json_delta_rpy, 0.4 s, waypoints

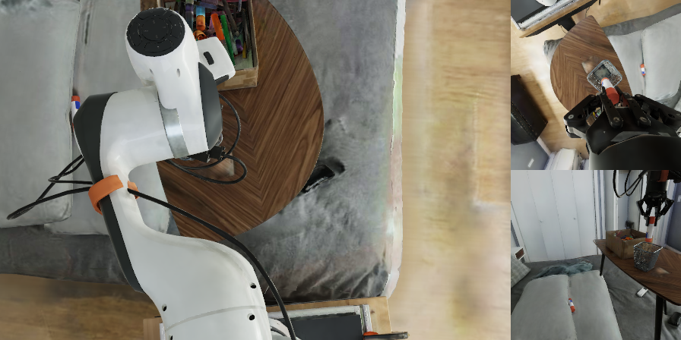R 464 108 213, -1 1 -100, 37 93 0, 27. Camera 186 17 1131, 18 -2 -98, -9 -100 1

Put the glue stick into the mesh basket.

{"arm": {"position": {"x": -5.0, "y": 1.3, "z": -69.1}, "rotation": {"roll": 0.0, "pitch": -0.1, "yaw": 0.0}, "grip": 0.02}}
